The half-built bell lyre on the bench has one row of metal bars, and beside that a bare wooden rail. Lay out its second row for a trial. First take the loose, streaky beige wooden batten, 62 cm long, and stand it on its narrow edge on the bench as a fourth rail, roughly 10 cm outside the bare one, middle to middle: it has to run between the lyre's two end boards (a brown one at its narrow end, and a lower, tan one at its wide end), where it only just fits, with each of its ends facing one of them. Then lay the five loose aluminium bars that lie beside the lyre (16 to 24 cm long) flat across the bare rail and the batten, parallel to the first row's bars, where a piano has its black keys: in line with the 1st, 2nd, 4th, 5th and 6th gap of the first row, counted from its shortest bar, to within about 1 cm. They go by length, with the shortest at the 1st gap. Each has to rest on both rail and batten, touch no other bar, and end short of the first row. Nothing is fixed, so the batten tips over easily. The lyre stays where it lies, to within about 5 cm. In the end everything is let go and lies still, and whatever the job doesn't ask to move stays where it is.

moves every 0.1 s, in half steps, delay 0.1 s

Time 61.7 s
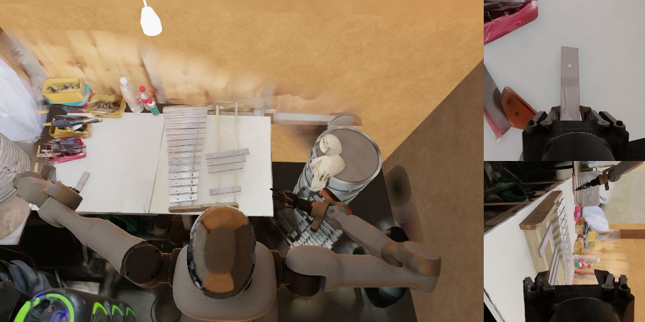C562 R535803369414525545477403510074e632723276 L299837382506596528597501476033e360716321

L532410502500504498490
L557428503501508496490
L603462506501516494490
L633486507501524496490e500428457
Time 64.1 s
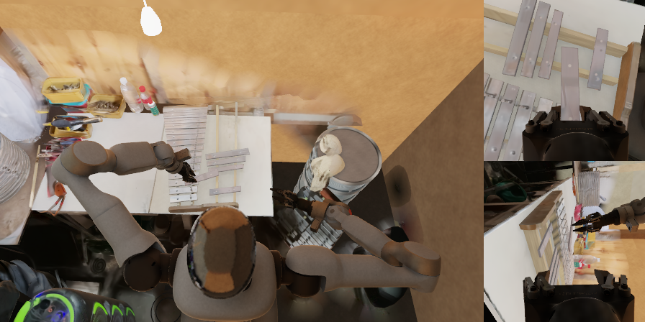C562 R535803369414525545477403510074e632723276 L453820392534594509529499404033e387681341

L624526514502524498490e566542560
L606554512502520498490
L555566509500510498490
L523558508
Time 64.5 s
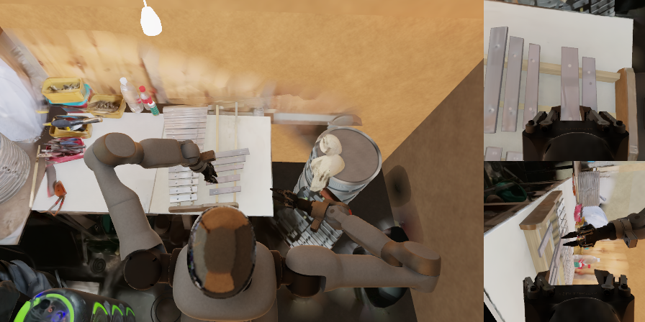C562 R535803369414525545477403510074e632723276 L476827393536593504513499401033e400688353

L498534510
L501510504
L501498506
L501498504
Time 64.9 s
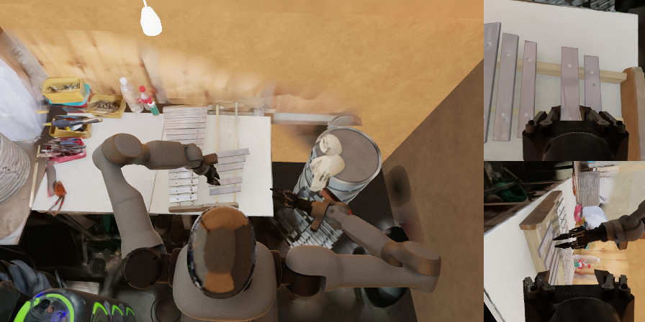C562 R535803369414525545477403510074e632723276 L477833394536593504513499401033e403693355

L501498504
L501498504
L502498502
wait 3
L502504502
L500512502
L500516500
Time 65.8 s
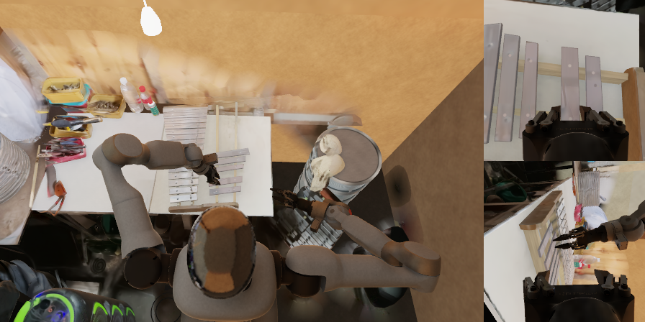C562 R535803369414525545477403510074e632723276 L477833395536593504513500401033e403693356

L498514500
L500508500
L498504500
hold
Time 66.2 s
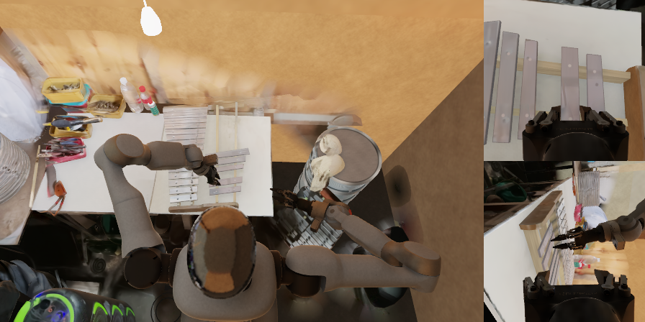C562 R535803369414525545477403510074e632723276 L477835395536593504513500401033e404695356

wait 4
L498502500500500498514
L498502500500500498509
L496468497500500500507
L499432496
L493398482
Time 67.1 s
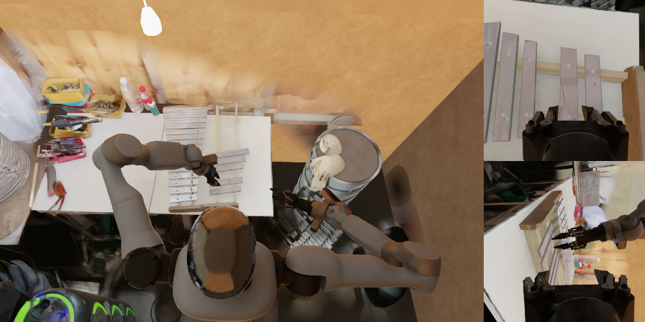C562 R535803369414525545477403510074e632723276 L477832394537593504512500401040e402692354

L489388461
L490412455
L492440460e465464461
L493474474e478486479
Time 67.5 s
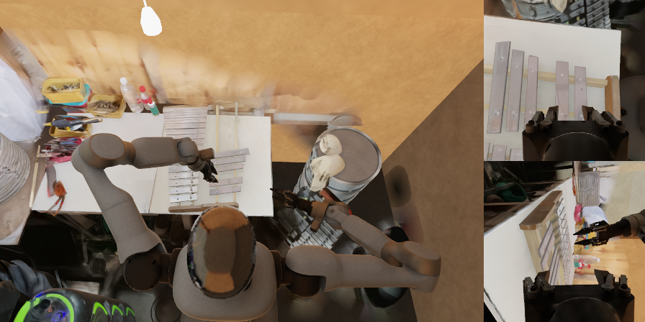C562 R535803369414525545477403510074e632723276 L475813389537593505513500401040e396680346

L500490492
hold
hold
hold
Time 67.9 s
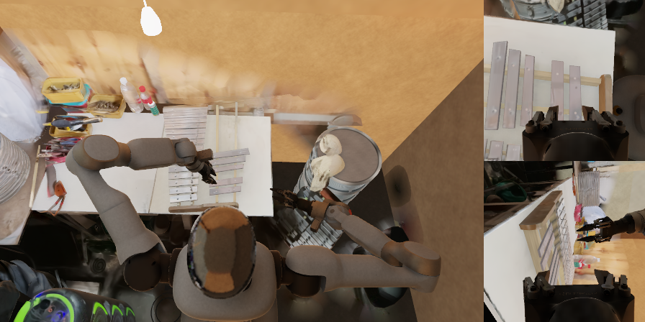C562 R535803369414525545477403510074e632723276 L474811387537593505512500401040e393678344

hold
hold
hold
hold
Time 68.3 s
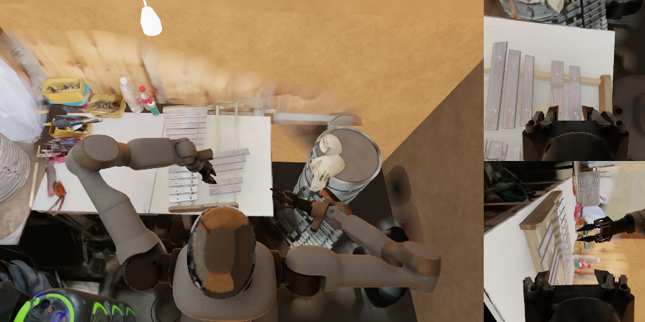C562 R535803369414525545477403510074e632723276 L474811387537593504512500401040e393678344

hold
hold
hold
hold
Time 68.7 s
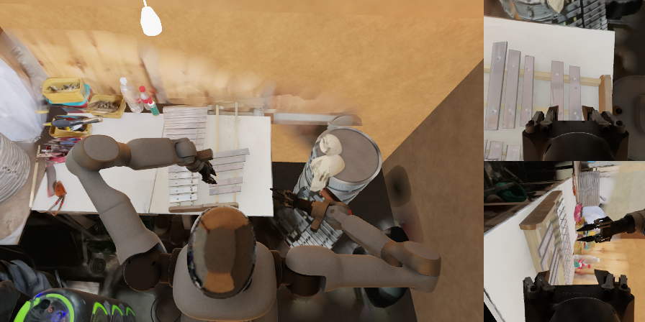C562 R535803369414525545477403510074e632723276 L474811387537593504512500401040e393678344

hold
hold
hold
hold
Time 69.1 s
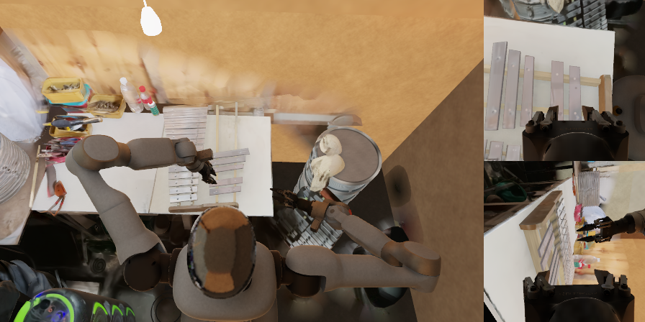C562 R535803369414525545477403510074e632723276 L474811387537593504512500401040e393678344

done
